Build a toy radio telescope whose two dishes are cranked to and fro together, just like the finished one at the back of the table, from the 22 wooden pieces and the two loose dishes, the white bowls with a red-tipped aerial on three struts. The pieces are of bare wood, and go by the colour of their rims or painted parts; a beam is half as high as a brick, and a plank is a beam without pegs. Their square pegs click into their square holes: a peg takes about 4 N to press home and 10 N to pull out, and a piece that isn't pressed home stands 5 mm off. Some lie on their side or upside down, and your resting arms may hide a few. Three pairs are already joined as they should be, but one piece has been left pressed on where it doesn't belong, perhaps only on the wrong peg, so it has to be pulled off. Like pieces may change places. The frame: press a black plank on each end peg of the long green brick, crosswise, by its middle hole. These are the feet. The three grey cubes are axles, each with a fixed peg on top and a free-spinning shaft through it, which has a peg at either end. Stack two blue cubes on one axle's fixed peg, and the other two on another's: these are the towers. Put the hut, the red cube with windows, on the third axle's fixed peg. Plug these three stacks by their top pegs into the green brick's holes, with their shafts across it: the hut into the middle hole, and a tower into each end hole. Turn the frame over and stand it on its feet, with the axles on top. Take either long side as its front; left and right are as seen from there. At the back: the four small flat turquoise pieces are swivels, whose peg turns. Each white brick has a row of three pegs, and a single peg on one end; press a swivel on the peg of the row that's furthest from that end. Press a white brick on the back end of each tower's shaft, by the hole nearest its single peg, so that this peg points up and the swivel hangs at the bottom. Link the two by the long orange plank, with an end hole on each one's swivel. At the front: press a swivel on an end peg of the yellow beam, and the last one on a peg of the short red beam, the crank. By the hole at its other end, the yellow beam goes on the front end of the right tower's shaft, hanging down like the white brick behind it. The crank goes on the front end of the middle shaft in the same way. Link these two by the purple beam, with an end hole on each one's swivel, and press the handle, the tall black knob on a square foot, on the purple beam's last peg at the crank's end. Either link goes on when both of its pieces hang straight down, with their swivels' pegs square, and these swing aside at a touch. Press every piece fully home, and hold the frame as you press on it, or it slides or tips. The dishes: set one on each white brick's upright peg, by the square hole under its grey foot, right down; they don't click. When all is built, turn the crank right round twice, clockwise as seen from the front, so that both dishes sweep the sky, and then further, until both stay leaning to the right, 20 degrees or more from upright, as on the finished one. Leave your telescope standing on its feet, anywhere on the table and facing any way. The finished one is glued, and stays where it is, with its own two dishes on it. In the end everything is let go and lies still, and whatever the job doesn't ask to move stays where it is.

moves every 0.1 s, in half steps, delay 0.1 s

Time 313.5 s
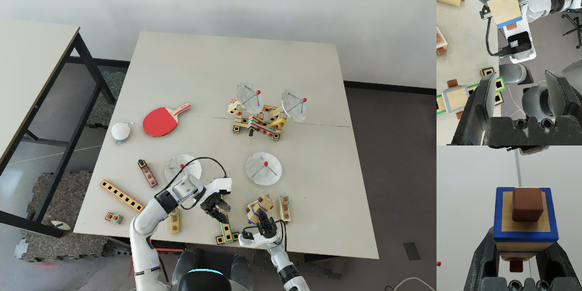C562 R537712306458434562505430429031e568723237 L515716298570555454489445417051e455682286

R463488486516492473490 L506486506
R467490488514494475490 L506486504
R469490490514494475490 L504488506
R465488488514492473490 L504490502
R477490490511494483490 L502494502
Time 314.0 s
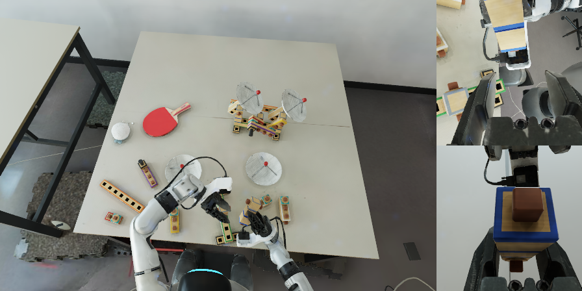C562 R529710304441440553494437422031e569722240 L515715299571554455489445417051e455682286

R481492491509496487490 L502496500
R483494493507496487490
R481492493509494485490
R483492493509494485490
R483492493509496487490
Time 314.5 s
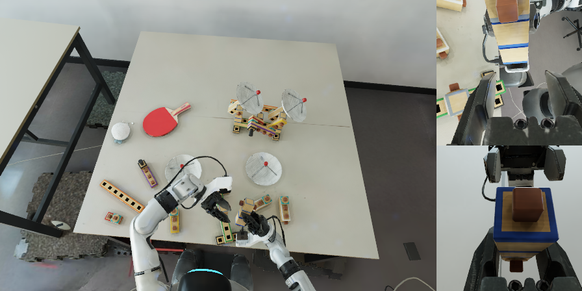C562 R524710303433444549490442419031e570721241 L516714299572553455489446417051e455682286

R483492491509496487490
R487492493507496489490
R494492494506498494490
R500492496
R502492498
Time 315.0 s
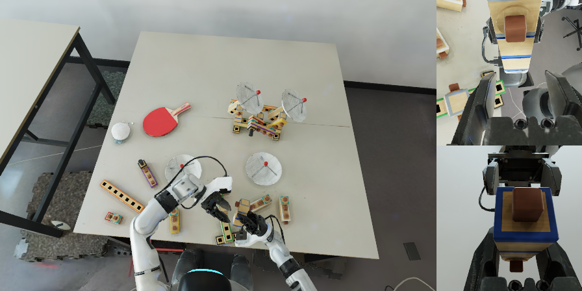C562 R522710302428448546487445418031e570720242 L516714299572553455489446417051e455682286

R502492498
R502494498
R502494498
R502494498
hold
